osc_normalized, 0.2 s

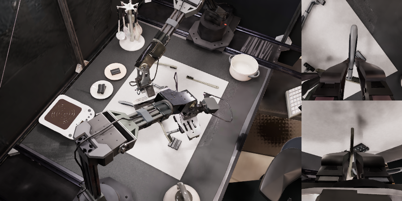R -19 101 59, -52 34 -79, -63 -77 9, 3. L -110 103 86, 3 -9 -100, -76 64 -8, 10. Camera -244 589 989, 27 -49 -83, -88 -48 0

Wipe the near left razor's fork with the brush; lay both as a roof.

[0.048, 0.009, -0.031, -0.005, -0.002, -0.022, 1.00, 0.000, 0.000, 0.003, 0.000, 0.000, 0.000, 1.00]
